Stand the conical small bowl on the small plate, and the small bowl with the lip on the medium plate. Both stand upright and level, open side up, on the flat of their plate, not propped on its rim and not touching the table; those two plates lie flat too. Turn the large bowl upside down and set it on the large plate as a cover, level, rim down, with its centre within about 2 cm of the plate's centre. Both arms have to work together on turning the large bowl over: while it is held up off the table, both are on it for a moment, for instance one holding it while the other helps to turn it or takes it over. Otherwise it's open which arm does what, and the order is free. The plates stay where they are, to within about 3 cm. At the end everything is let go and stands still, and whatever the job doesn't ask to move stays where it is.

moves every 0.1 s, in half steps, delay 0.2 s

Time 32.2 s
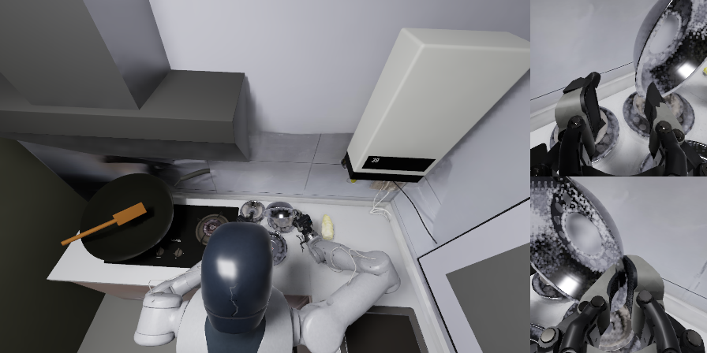C551 R541743390448485584585483550004e604690298 L492746383555492583583505445041e393753284

R457500462538476471497 L364486496
R459500463538476471497 L366488496e421436443
R460504465538476469497 L385488495e437440450
R460506465540476470497 L399492495
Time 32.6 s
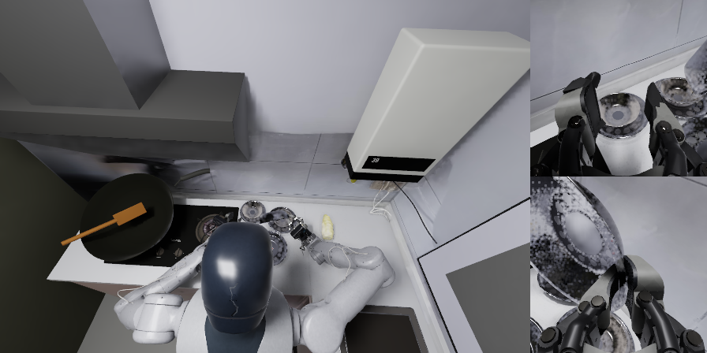C551 R532741382431476568570452554004e601690303 L466743381555492583583505445041e374742275

R460508465539476472497 L429494494
R460510465538474471497e488504513 L451498496
R460510465538476469497e491502510 L478500496
R465508471539478472497 L492500500
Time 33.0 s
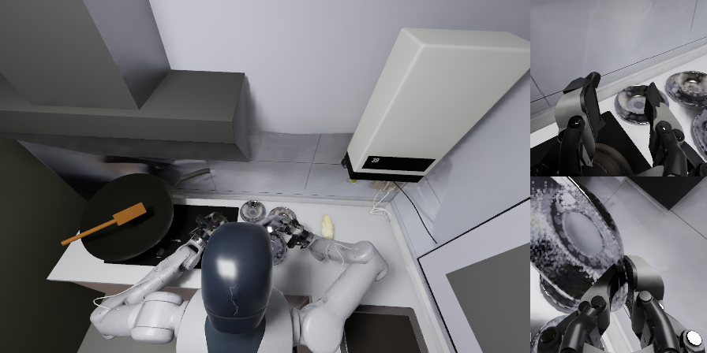C551 R524742374415475546547425546004e596690308 L448741380555492583584505445041e364732268

R463512470539476472497
R460518467542476471497
R460528467540476470497e481494515
R460534467538476471497e481496515
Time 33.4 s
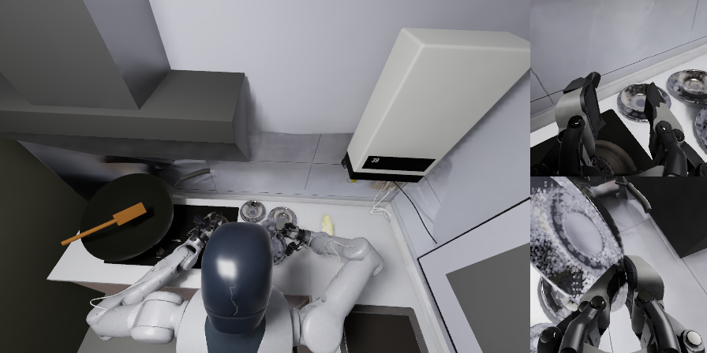C551 R516744366404484524523407527004e593689311 L446741380555492583584506445041e363730267

R471536479533484480497
R474544482526486483497
R485548487512492489497
R493540496
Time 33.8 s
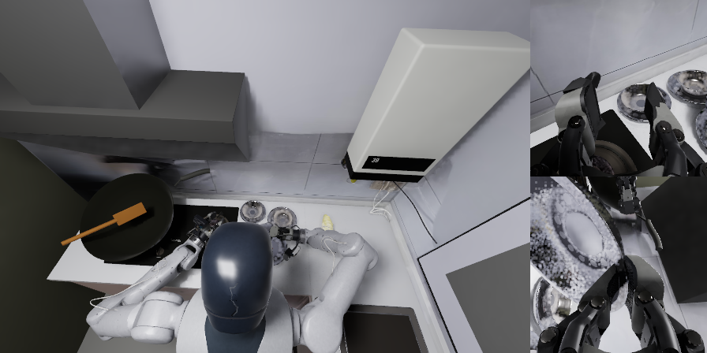C551 R509751360400498507503400504004e588688314 L446741380555492583584506446041e363730267

R498522501
R501506504e510514493
R501498504e510506493
R503498505
